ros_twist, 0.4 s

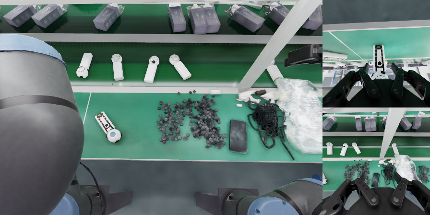R 377 -363 416, 47 -1 -88, 0 -100 1, 88. L 239 550 99, 82 1 -57, 0 100 2, 74. Camera 77 0 752, 44 2 -90, 2 -100 -1

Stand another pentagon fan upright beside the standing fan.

right_twist: {linear: {x: 0.000, y: 0.000, z: 0.000}, angular: {x: 0.00, y: 0.00, z: 0.00}}
right_gripper: {position: 0.088}
left_twist: {linear: {x: -0.007, y: -0.002, z: 0.004}, angular: {x: 0.00, y: 0.00, z: 0.00}}
left_gripper: {position: 0.074}
